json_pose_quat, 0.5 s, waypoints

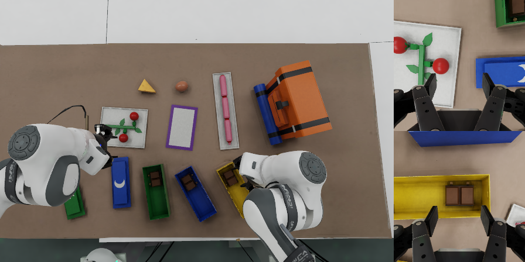R 381 -155 76, -15 31 -94, 90 44 0, 65. L 489 288 115, 2 -12 -99, -100 -4 -2, 65. Camera 450 -11 870, 12 1 -99, -1 -100 -1
{"right": {"position": [0.381, -0.155, 0.076], "rotation": [0.148, -0.520, -0.836, -0.093], "gripper": 0.065}, "left": {"position": [0.489, 0.288, 0.115], "rotation": [0.037, 0.719, -0.692, 0.051], "gripper": 0.065}}

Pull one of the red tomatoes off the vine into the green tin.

{"left": {"position": [0.562, 0.336, 0.068], "rotation": [0.088, 0.685, -0.718, 0.084]}}
